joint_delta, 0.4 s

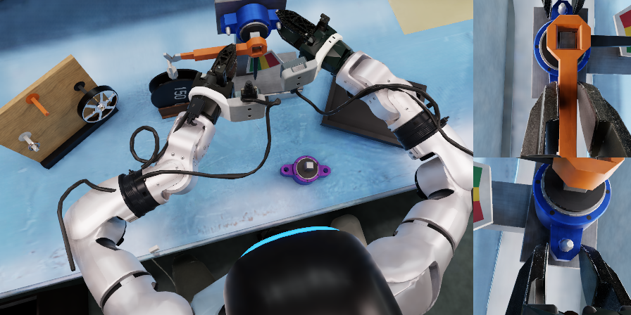R joints -53 -63 38 9 -21 -13 6, 433 -120 247, 82 57 -6, 1 10 100, 24. L joints -69 40 -58 -21 20 44 -12, 389 -24 249, 82 -56 -9, -12 -2 -99, 14. Camera 80 40 720, 27 -6 -96, -23 -97 0

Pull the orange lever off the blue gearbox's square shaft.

R500500500500500500500495 L508507490443520544491486
